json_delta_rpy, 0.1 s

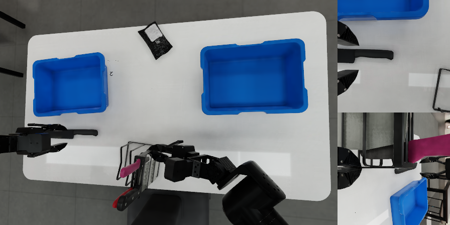R 347 -42 101, 8 87 -48, 100 -9 0, 2. L 383 299 106, 1 -11 -99, -100 -3 0, 44. Camera 450 -200 702, 4 18 -98, 1 -98 -18

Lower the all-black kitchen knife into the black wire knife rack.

{"right": {"grip": 0.00}, "left": {"position": {"x": 1.6, "y": 2.0, "z": -4.8}, "rotation": {"roll": 0.9, "pitch": -0.2, "yaw": 0.1}}}
